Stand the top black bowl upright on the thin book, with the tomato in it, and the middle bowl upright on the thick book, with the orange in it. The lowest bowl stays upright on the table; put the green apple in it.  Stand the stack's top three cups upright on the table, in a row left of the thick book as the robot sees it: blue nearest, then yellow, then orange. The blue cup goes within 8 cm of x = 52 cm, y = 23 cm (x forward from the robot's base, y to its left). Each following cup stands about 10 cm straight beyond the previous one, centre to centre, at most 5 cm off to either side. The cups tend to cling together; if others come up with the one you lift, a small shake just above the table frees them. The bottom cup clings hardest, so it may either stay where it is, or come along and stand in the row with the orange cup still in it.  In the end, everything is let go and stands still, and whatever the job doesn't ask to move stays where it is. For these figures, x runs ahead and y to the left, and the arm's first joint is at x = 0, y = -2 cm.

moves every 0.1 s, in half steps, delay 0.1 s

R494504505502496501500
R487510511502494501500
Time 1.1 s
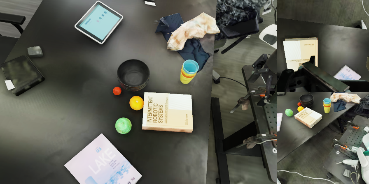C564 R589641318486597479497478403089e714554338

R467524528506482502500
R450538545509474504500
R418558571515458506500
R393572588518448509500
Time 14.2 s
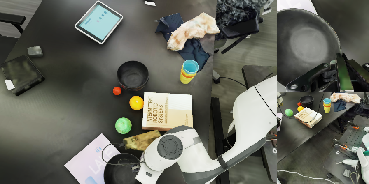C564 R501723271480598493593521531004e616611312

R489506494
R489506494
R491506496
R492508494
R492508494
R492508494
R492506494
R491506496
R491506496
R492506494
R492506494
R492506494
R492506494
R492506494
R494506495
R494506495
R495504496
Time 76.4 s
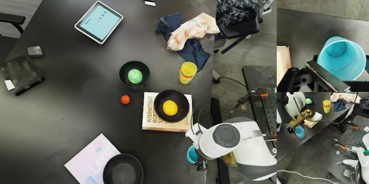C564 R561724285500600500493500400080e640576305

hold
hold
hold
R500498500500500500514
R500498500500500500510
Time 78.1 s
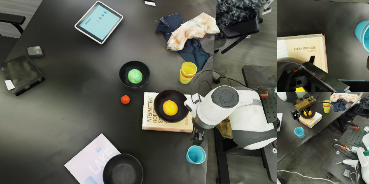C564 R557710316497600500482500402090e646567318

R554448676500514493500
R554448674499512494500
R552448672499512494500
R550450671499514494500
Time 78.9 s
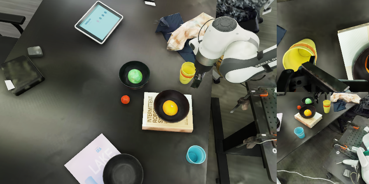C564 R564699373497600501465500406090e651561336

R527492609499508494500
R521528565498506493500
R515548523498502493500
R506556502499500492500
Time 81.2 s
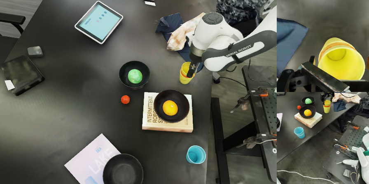C564 R563715389500600501461501408090e637572341

R492502501498500499460
R498500496497500498460
R501498496497500498460
R501498496497500498460
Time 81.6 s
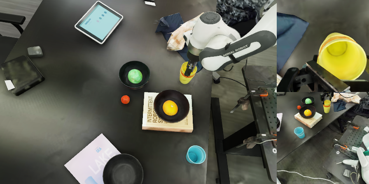C564 R562716390499600501461501408080e635573341

R501496496497500498460
R502494494497498498460
R502488494
R504482495
R505472494
R508462493
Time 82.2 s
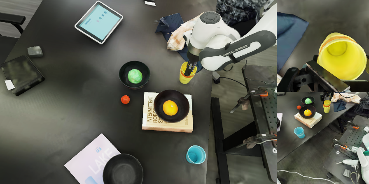C564 R561715390499600502461501408080e636573341

R509454492
R510448493
R513450492
R515456493
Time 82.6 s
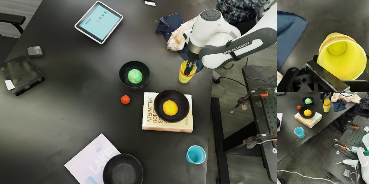C564 R561712390498600500461500408080e637572341

R516466492
R516474492
R517480490
R519480491
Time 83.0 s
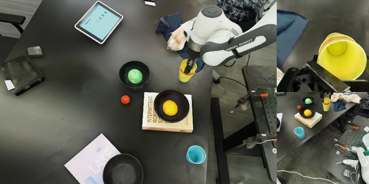C564 R560710390498600500461499408080e638570341

R518480493
R518480493
R518480493
R518480493
R518480493
R513482492
R510486493
R509494494
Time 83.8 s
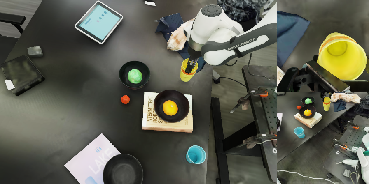C564 R561708390500600500463500407080e639570341

R509498494
R510502497
R508502496
R507500498
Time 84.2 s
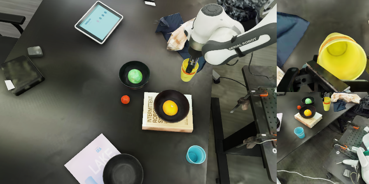C564 R562708389500600500463500407080e640569341

R505500496
R505500496
R505500496
R504500498
R504500498
hold
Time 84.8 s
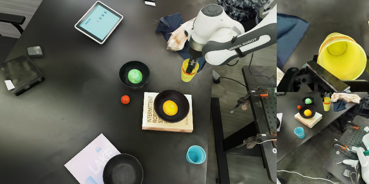C564 R562708389500600500462500407080e640569340

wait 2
R502488501514502495490
R503478502527502490490
R500500497498500503490
R497526488463500517490
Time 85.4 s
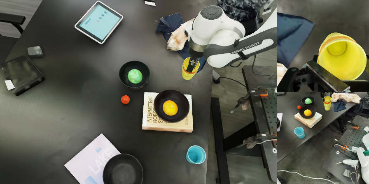C564 R562706389503600507462508408080e640569340

R500512500484500508490
R503484520523500492490
R494494505504498501490
R482518477469498515490
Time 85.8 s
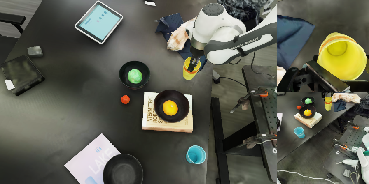C564 R564706391503600505462506408080e641568342

R489508487488500506490
R499484514524500491490
R494496508506498499490
R485520484471500516490
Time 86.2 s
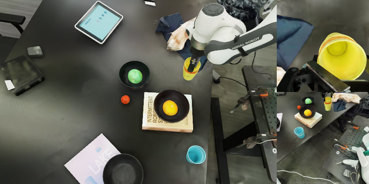C564 R564706390503600505462506408080e641568342

R490518490476500512490
R498506513499500502490
R494498511508498499490
R488498493508498499490
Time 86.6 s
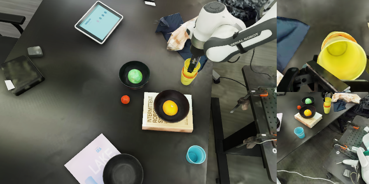C564 R564708390501600498461499408080e641568343

R488502493
R493504502
R495504506
R496504509
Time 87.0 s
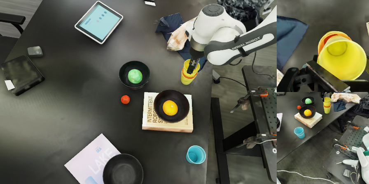C564 R563707388501600499461500408080e641568342

R495504506
R494504505
R495506504
R495506504
R495506504
R495506504
R495504504
R495504504
R495504504
R495506504
R495506504
R495504504
R495504504
R495504504
R495504504
R495504504
R495506504
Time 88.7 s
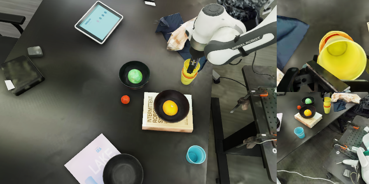C564 R563707389501600500461500408080e641568342

R496506502
R498506503
R499506502
R499506502
R499490502
R499472502
R497436498
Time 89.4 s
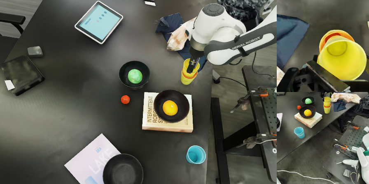C564 R563707389500600501461501408080e643567342

R496402492
R489392444496496499490
R484394401494492498490
R476430358494488498490
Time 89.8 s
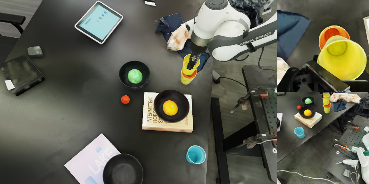C564 R559694385499600502463501407080e647564340

R472468333495486496490
R473498321496484495490
R473514324498484493490
R471516330499484494490
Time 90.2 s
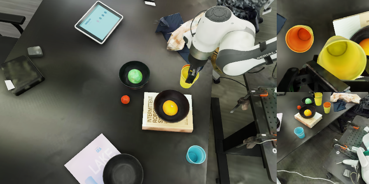C564 R553690358498600501471500404080e651561335

R467518336499484494490
R460518339501486496490
R451520340501486496490
R446522341501486496490
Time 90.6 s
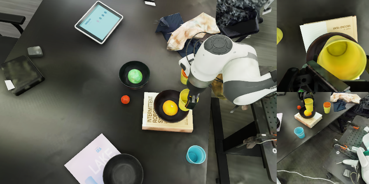C564 R549691331498600500479499402080e650562328

R444524340502484494490
R444530340502484494490
R444536340503484492490
R446568354503486492490
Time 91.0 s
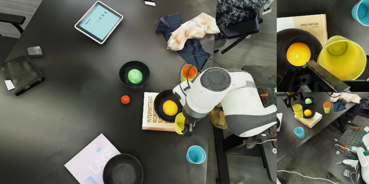C564 R542693305497600499487499401080e644568320

R450598369503488492490
R459628410502492491490
R467644443500496493490
R470632473
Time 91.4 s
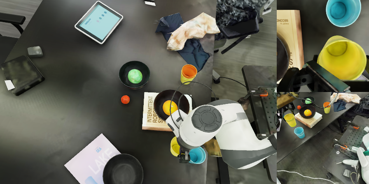C564 R539707288499600501493501400080e636577313

R474612488
R477582491
R480558490
R483534490494502498490
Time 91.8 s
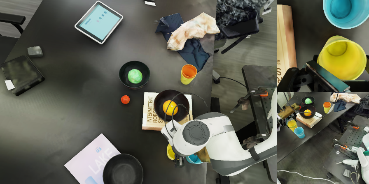C564 R537721288500600503494503400080e630585309

R486520489494502498490
R488514489494502498490
R490512490494502498490
R493512490494502498490
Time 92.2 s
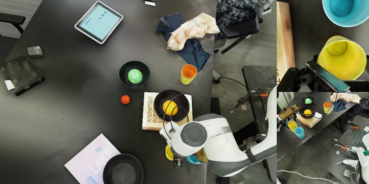C564 R536722288499600503494503400080e629587309

R493514490494502498490
R493512492494502498490
R493512492494502498490
R495510494494502498490
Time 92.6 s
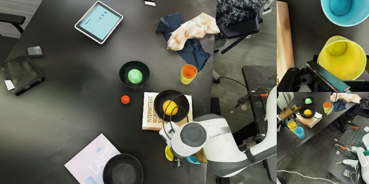C564 R536723288499600502494502400080e629587309

R495510494494502498490
R495508494494502498490
R495508494494502498490
R495508494
R495510494
R496510492
R496508495
R496506495
R496506495
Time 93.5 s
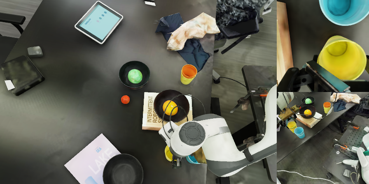C564 R536723287500600502493501400080e628588309

R498506496
R498506496
R498506496
R498506496
R497506498
R497506498
R497506498
R498504499
R500504497
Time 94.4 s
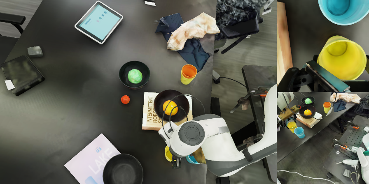C564 R536724287500600501492501400080e628588309

R498502499498498499514
R498500499498498499510
R498498499498498499510
R500498500498498499505
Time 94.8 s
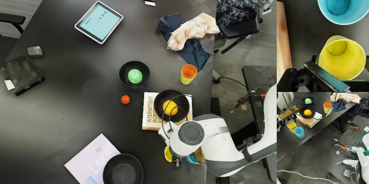C564 R535724287500600501492501400090e628588309

R500482500
R503466500
R510440520
R522416541500502497500
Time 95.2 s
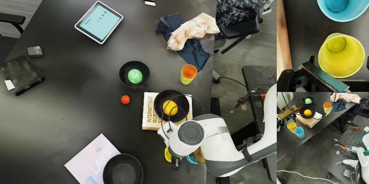C564 R534722286498600500492500400090e628587310

R543418596501506496500
R566430643502510494500
R585444674500512493500
R596454687500514493500
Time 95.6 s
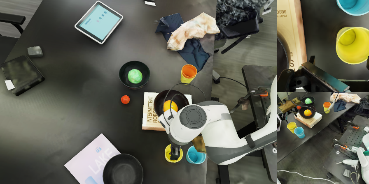C564 R535713302498600501487501401090e632580316

R596456683498514496500
R594458676498514499500
R592458669497514500500
R591458666497514500500
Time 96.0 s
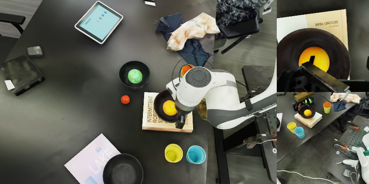C564 R545709332500600502478502402090e637572326

R588460664497514500500
R586460663497514500500
R583460660496514502500
R581462659496514502500
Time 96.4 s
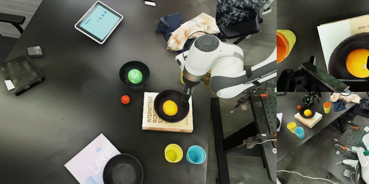C564 R554704360501600502470502405090e643567335

R578466654496514502500
R574468646496514502500
R560502601497510500500
R545534558496506499500
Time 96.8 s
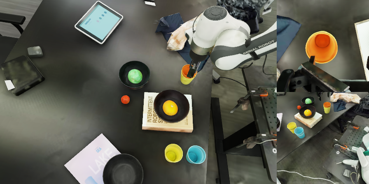C564 R563701386500600502462502407090e646565342

R528548516
R515554496
R509542492
R508526493
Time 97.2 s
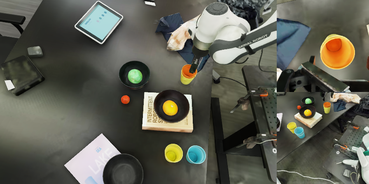C564 R566707388501600500461501408090e644566344

R507512498
R506502499
R506500499
R506500499
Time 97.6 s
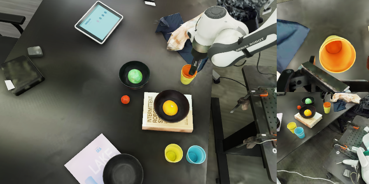C564 R566708388501600500461501408090e643567344

R505500496
R505500496
R505500496
R507500498
R507500498
R507500498
R505500496
R505498496
R504498498
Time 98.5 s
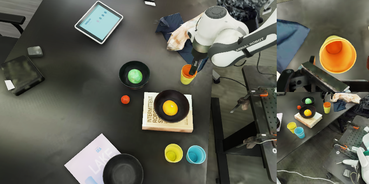C564 R566709388501600500461500408090e643567344

R504496498
R501496498
R502496497
R502496497
R501496498
R503496500
R503496500
R503496500
R501496498
R502496497
R505510496
R509524494
R515546493
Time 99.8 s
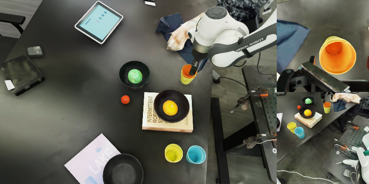C564 R566710387500600500462500408090e642567344

R518564493
R518578496
R515584496
R494568505
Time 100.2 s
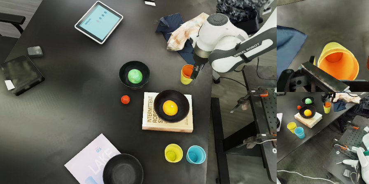C564 R569719386500600499461499408090e639570345

R472550514
R455528521
R445514524
R457508518
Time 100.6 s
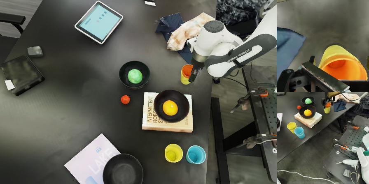C564 R567724387500600500461500408090e635574346

R472508511
R486508505498500496460
R492506501498500496460
R494504501498500496460
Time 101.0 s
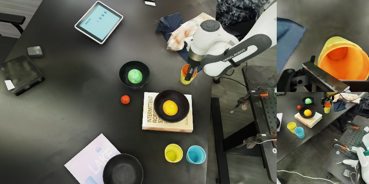C564 R564724389499600501462501408080e634575347

R496504499498500496460
R496502499498500496460
R496500499498500496460
R496494499
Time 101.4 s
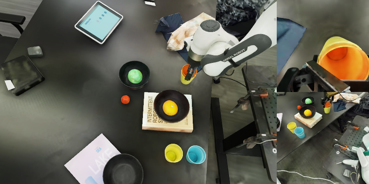C564 R564724389499600501462501408080e634575347

R496488499
R497478498
R500466497
R501458498
R504452498
R507456498498500493490
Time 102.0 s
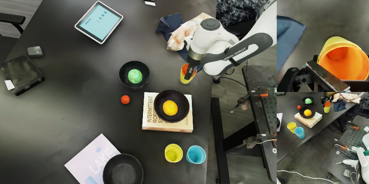C564 R563721389497600501461500408080e635574347

R508464496498498493490
R511474496499498494490
R511480496500498493490
R512484497500498493490
